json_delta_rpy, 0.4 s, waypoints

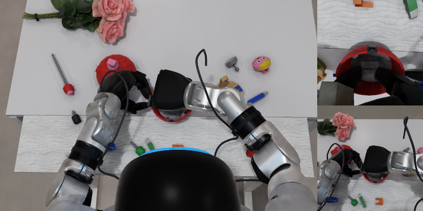R 303 13 47, 18 -5 -98, 2 100 -5, 20, tips -9 63 126, -12 90 123, -48 36 55. L 317 75 38, -17 -69 -70, 98 -16 -8, 10, tips 16 76 121, 16 92 126, 51 47 52. Camera -1 2 845, 35 5 -93, -1 -100 -6

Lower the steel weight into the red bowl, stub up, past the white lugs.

{"right": {"position": {"x": 1.0, "y": 2.0, "z": 2.2}, "rotation": {"roll": 0.5, "pitch": -0.3, "yaw": 0.1}, "grip": 0.00, "index": {"index_x": -0.2, "index_y": 0.7, "index_z": 0.2}}, "left": {"position": {"x": -5.5, "y": 1.2, "z": -0.6}, "rotation": {"roll": 0.1, "pitch": -0.1, "yaw": 5.2}, "grip": 0.16, "thumb": {"thumb_x": 0.1, "thumb_y": -0.3, "thumb_z": 0.1}, "index": {"index_x": -0.1, "index_y": -0.3, "index_z": -0.1}}}
